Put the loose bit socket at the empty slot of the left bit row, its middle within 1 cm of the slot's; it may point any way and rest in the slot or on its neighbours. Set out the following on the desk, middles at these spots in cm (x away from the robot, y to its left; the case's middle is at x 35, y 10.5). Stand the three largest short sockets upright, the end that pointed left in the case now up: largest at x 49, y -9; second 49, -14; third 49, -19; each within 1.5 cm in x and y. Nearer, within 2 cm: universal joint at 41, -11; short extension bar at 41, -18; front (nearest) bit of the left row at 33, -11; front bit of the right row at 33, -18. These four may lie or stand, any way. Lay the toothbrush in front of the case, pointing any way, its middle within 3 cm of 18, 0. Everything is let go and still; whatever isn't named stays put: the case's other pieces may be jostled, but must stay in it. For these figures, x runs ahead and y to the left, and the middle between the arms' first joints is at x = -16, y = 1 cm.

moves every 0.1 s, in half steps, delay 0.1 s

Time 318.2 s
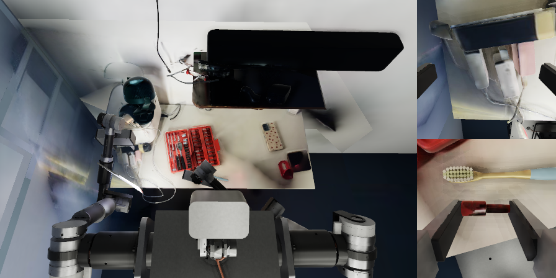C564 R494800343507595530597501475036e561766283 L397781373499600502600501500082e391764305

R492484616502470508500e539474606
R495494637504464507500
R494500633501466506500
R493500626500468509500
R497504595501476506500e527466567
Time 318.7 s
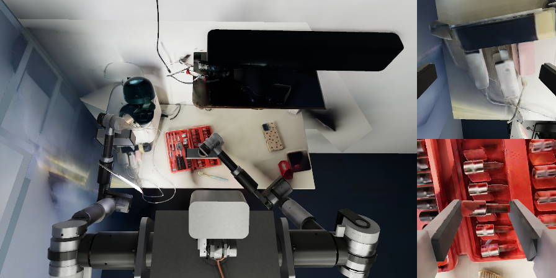C564 R490797374489595530599509508036e567759305 L397781373499600502600501500082e391764305

R500508564501486502500e523472551
R502506533500492500500
R502500508
hold
hold
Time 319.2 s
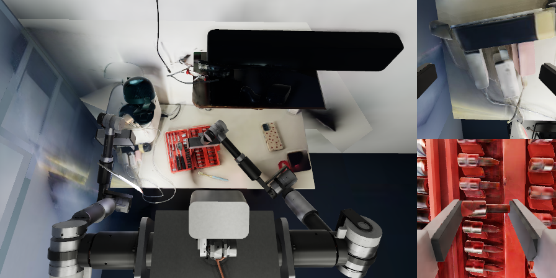C564 R490798386484594529598511517036e571754314 L397781373499600502600501500082e391764305

hold
R493504499
R484508500
R490504499
R496500497
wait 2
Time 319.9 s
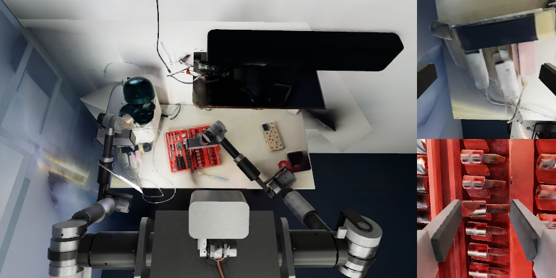C564 R489800386484595528598511518036e570754314 L397781373499600502600501500082e391764305

R497506499
R496514497
R498510496
hold
hold
hold
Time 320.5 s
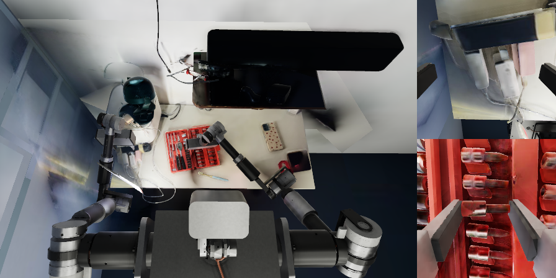C564 R488801386484594529598511518036e569754314 L397781373499600502600501500082e391764305

R498500501502500499514
R500500500500500500506
hold
hold
hold
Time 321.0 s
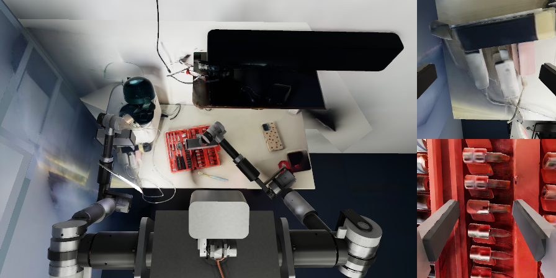C564 R488801386484594529598511518042e569754314 L397781373499600502600501500082e391764305

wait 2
R500488500
R500476500
R507476476494498501495
R516478450488498502495
R526488418480500504492e532518492
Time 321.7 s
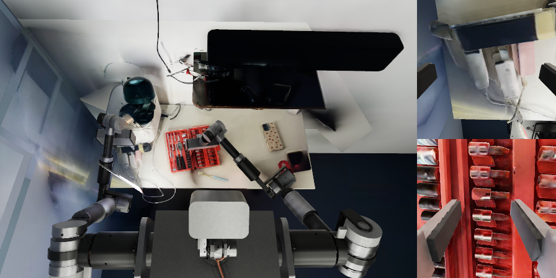C564 R489796381483595525598512518039e570754314 L397781373499600502600501500082e391764305

R534500391471498505492e541528483
R520514419479498502492
R497522449490500503494
R495514473
R499504494
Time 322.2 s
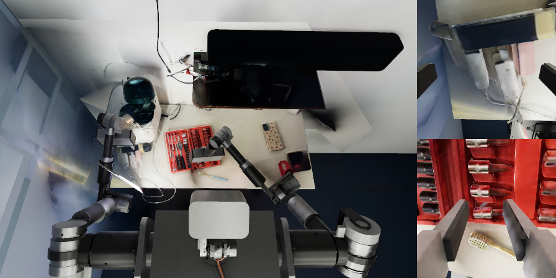C564 R493798361480598508597518516027e575759309 L397781373499600502600501500082e391764305

hold
hold
R498506501499492498500
R496514500499486498500
R498510501500492500500
hold
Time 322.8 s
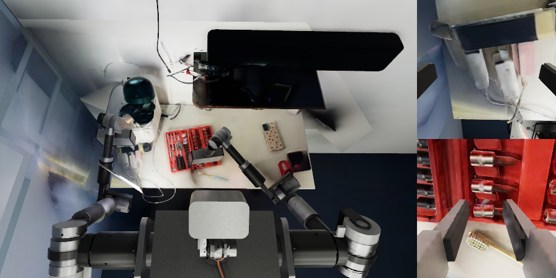C564 R492800361480598507596518522027e575760309 L397781373499600502600501500082e391764305

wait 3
R495500496
R491500491
R494500494
hold
hold
